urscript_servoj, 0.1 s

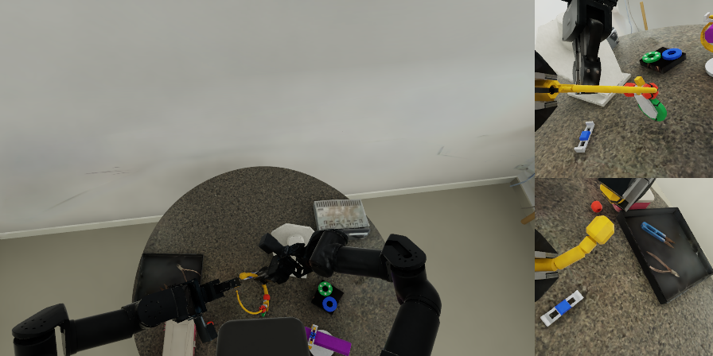R joints -69 -34 110 -89 -78 23 19, 366 -4 107, -10 68 -73, 87 -30 -39, 12. L joints -49 66 -98 -121 -56 3 -12, 336 80 169, 38 -70 -61, -4 65 -76, 20. Camera 48 -6 1388, 48 -3 -88, -4 -100 1
servoj([-1.2057, -0.5977, 1.9178, -1.5600, -1.3531, 0.4099, 0.3254]) # right
rq_move(225) # right
servoj([-0.8568, 1.1478, -1.7094, -2.1195, -0.9732, 0.0557, -0.2063]) # left
rq_move(207) # left

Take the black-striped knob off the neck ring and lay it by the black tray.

rq_move(255) # right
servoj([-0.8870, 1.1927, -1.7027, -2.0821, -0.9589, -0.0167, -0.1784]) # left
rq_move(255) # left
